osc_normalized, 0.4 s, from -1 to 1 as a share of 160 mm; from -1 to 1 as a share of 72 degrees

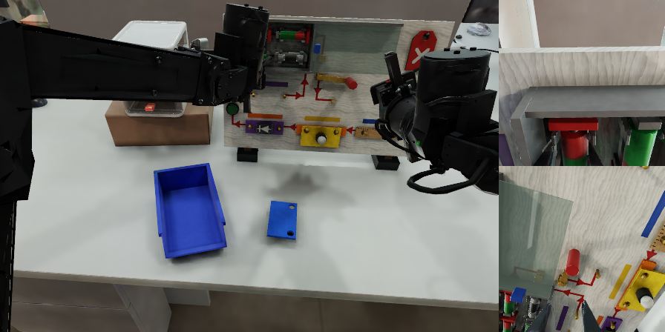R 433 -165 229, 96 4 -26, -23 -39 -89, 20. L 560 52 235, 97 -6 -26, 26 -1 97, 22. Camera -30 33 483, 74 3 -67, 5 -100 1

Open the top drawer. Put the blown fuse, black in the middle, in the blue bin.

[0.174, 0.299, 0.042, 0.091, -0.002, -0.041, 0.56, -0.182, 0.138, 0.016, 0.058, 0.010, -0.013, 0.23]
